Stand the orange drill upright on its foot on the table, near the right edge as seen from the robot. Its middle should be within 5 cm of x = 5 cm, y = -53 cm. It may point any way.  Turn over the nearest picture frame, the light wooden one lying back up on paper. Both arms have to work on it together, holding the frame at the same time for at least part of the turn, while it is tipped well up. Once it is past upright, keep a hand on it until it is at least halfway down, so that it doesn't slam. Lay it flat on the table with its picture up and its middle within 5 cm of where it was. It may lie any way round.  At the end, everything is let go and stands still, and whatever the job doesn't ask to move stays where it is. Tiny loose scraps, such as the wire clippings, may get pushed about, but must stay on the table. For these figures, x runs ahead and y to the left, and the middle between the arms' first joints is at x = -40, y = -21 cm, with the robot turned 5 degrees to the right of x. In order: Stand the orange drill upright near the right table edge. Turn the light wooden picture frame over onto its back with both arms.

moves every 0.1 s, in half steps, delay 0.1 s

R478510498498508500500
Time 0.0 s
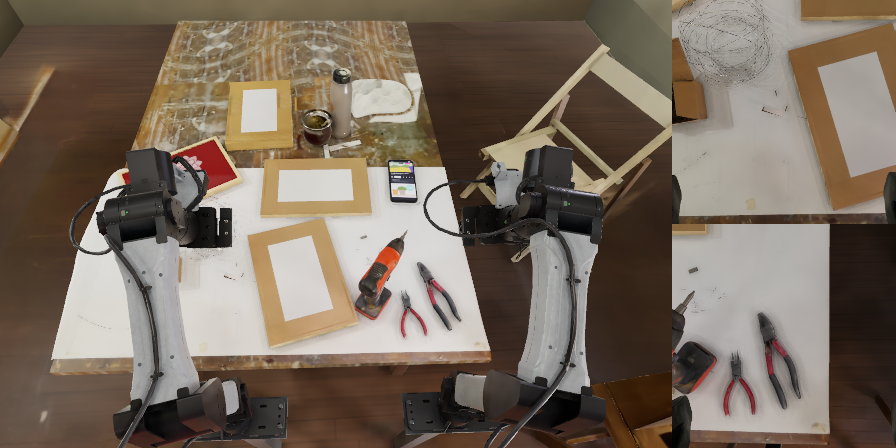C557 R572655351496589546600501506098 L436656347501587550600498502098

R456520493498516502500
R425532487498532502500
R410532482500548500500
R406536481500560500500
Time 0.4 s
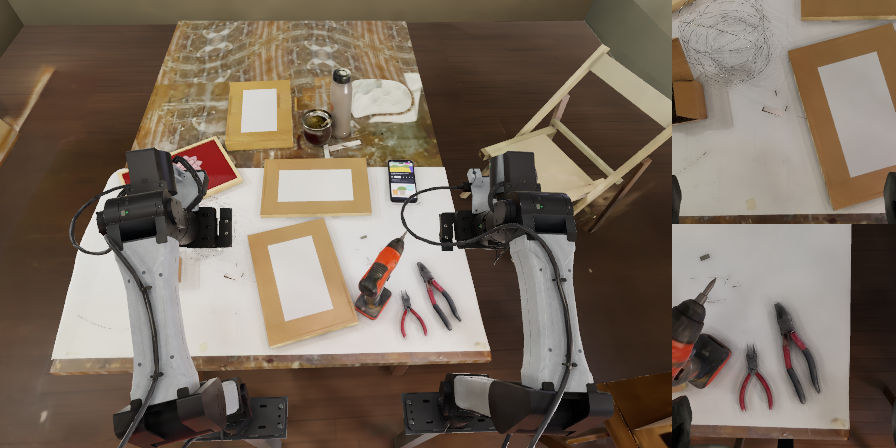C557 R558662348497592540600502504098 L436656347501587550600498502098

R411540487502572500500
R414542491504576501500
R412546493504578501500
R412546491504578501500
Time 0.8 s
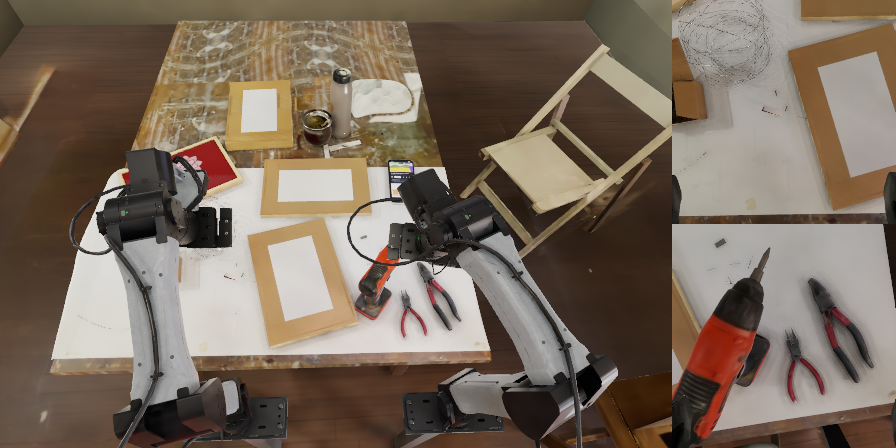C557 R539670344508593535598499481098 L436656347501587550600498502098

R407544494506576501500
R422526501511566504500
R436508506515556507500
R466490510517538507500
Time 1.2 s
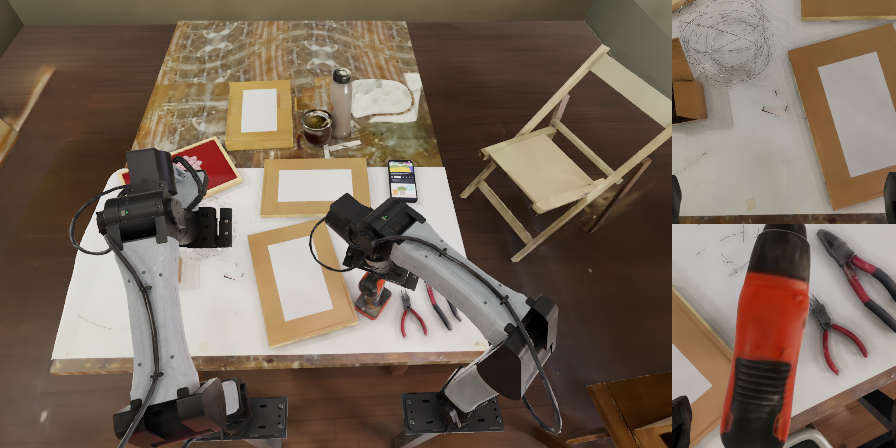C557 R524680341520594527589494455098 L436656347501587550600498502098

R483482513515526507500
R495480513513516505500
R498480512512508502500
R498484512510506500500
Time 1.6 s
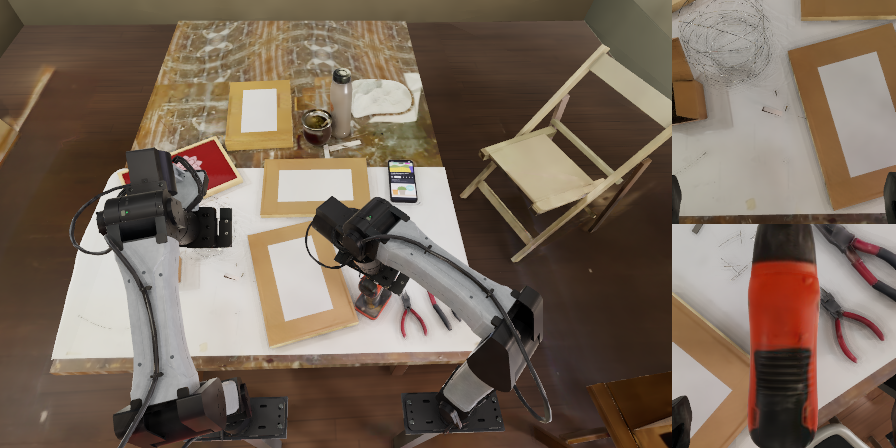C557 R522680341521594528584497446098 L436656347501587550600498502098

R498484512510504500500
R498486508508502500500
R499492506
R500496502
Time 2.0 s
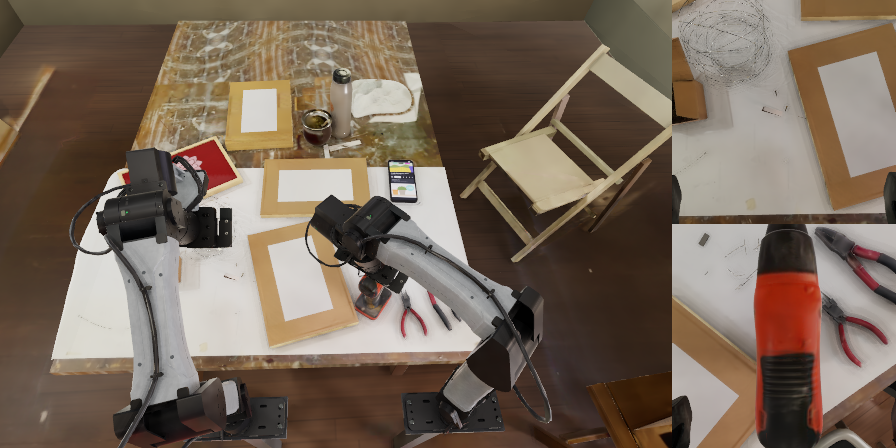C557 R522678342521593531583499445098 L436656347501587550600498502098

hold
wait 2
R505518505
R510536512
R523564519
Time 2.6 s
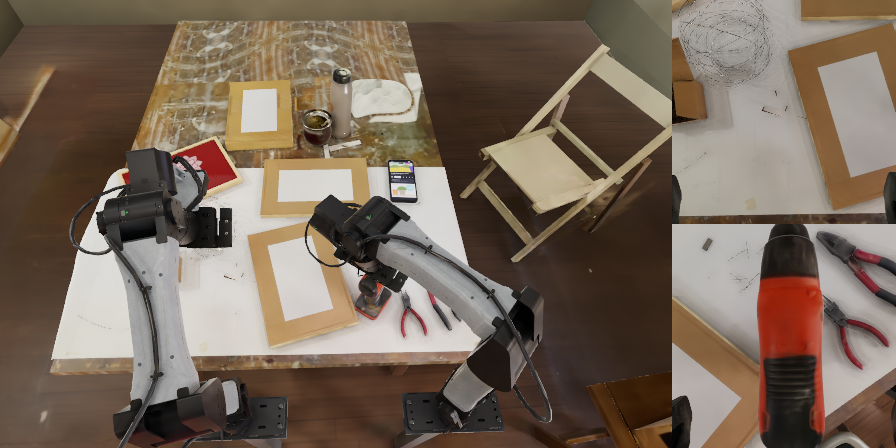C557 R521679343521592532583501445098 L436656347501587550600498502098

R535580521
R541582520494498497500
R542578516496496497500
R535560509496494499500
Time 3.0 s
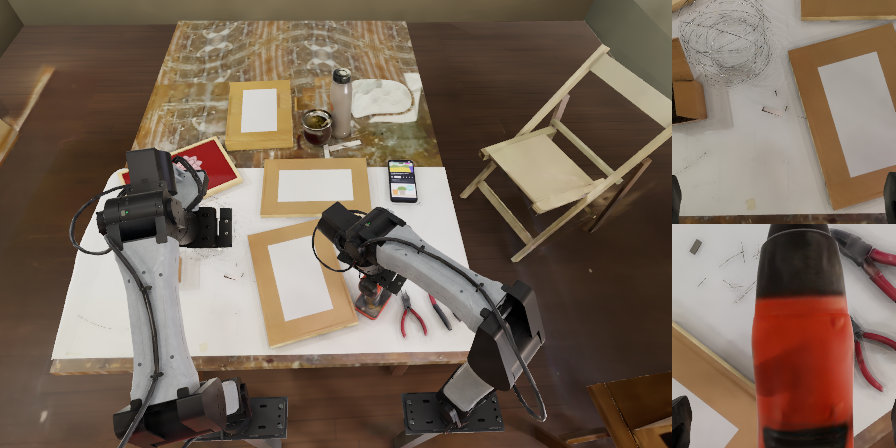C557 R525691348522592532582500443098 L436656347501587550600498502098

R528542501494494499500
R519520498496494499478
R511508494498496502478
R509506494498496502489
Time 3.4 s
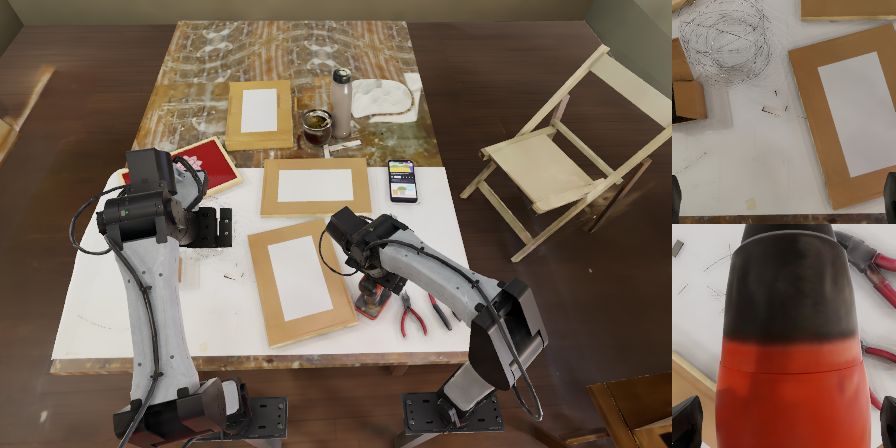C557 R528697349523592531583498444082 L436656347501587550600498502098

R509504494
R509504494
R509504494
R507504495497498504460
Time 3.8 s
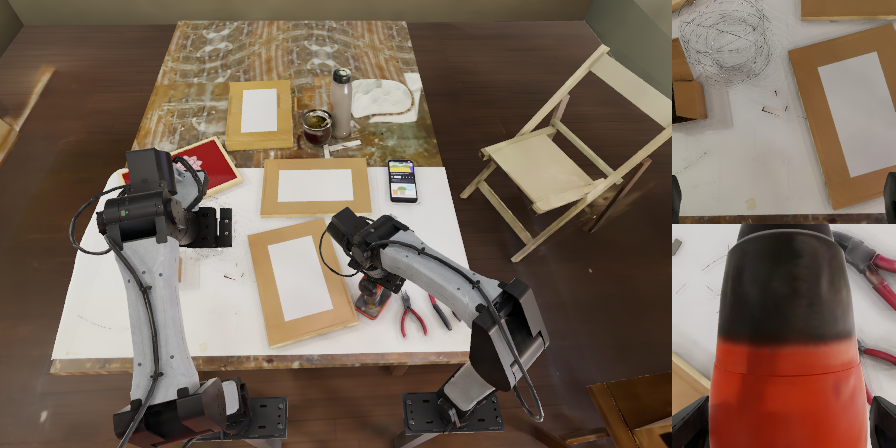C557 R528698349523592531583498445077 L436656347501587550600498502098

R503504496498498502460
R501504496498498502460
R503504494498500500460
R503504494498500500460
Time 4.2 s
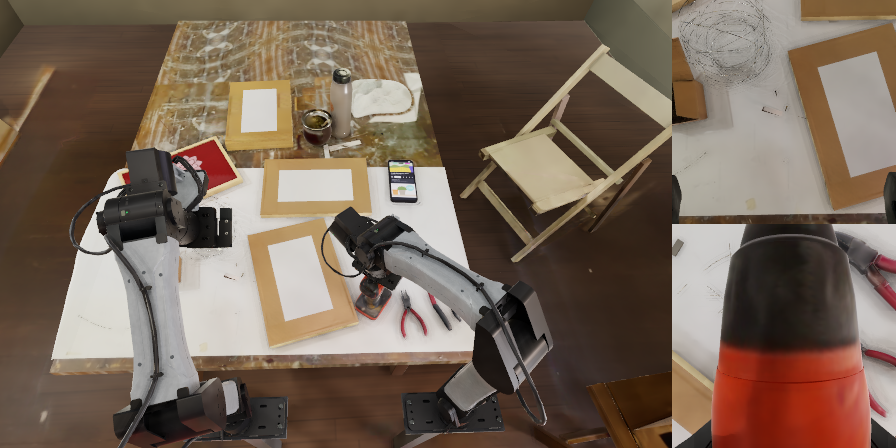C557 R528698349521592532584500445045 L436656347501587550600498502098

R501504496496500499460
R501482496
R500462498
R498436500
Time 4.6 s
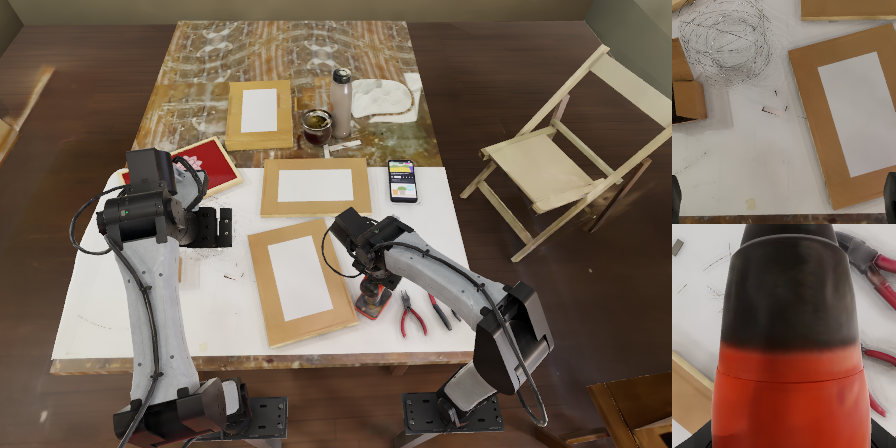C557 R529697348522593529584497445045 L436656347501587550600498502098

R492414511506500503490
R481416533517500507490
R481428545527502507490
R488446538524502505490
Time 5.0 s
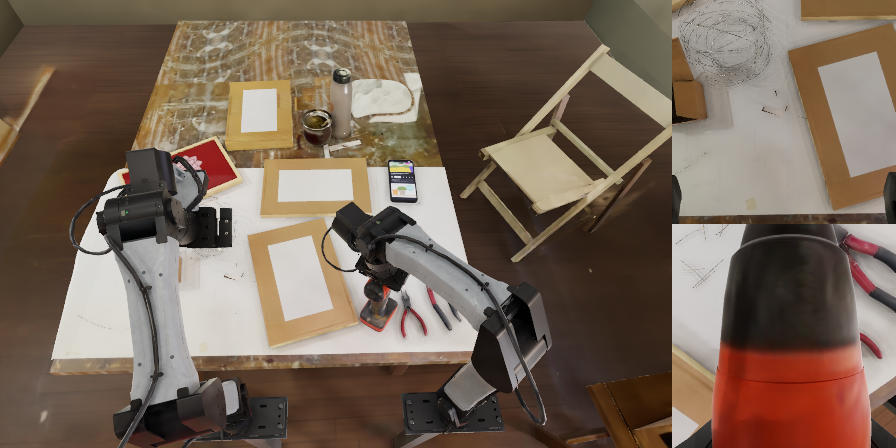C557 R529692345522595522584493446045 L436656347501587550600498502098

R493456533520502502490
R493456533520502502490
R493456533522502502490
R496458532520502500490
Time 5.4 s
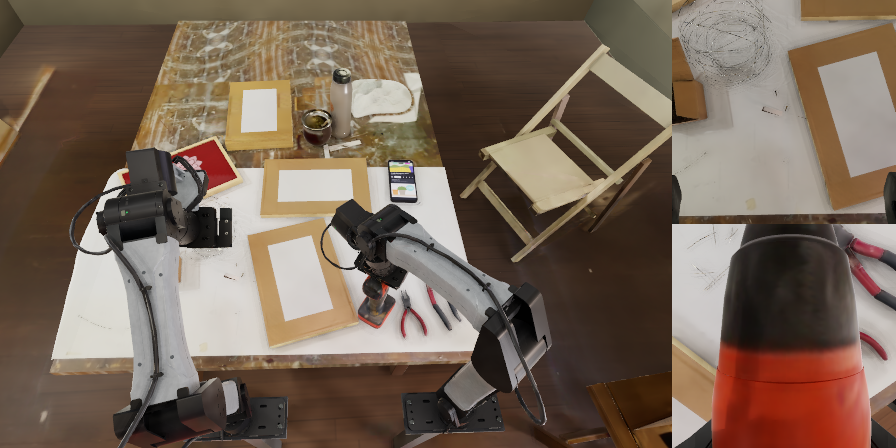C557 R529691346521595524584495446045 L436656347501587550600498502098

R499468524516502499490
R501478516513502498490
R500490508506502499490
R499494504
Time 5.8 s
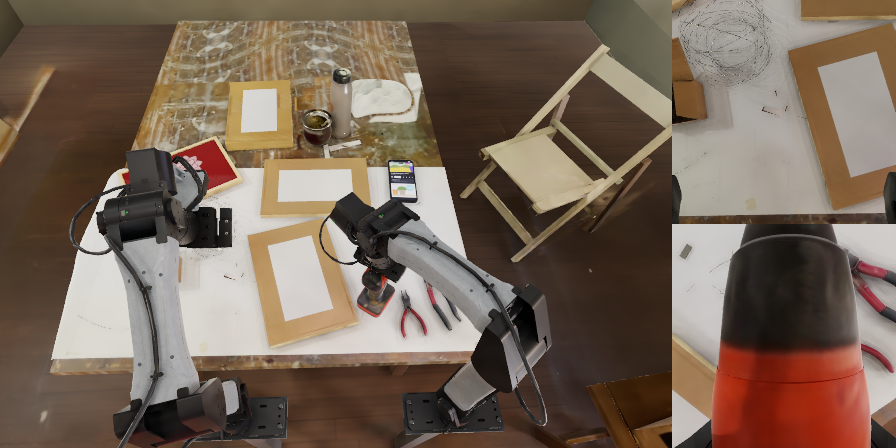C557 R529687348522593529584497446045 L436656347501587550600498502098

R498496502
hold
hold
hold
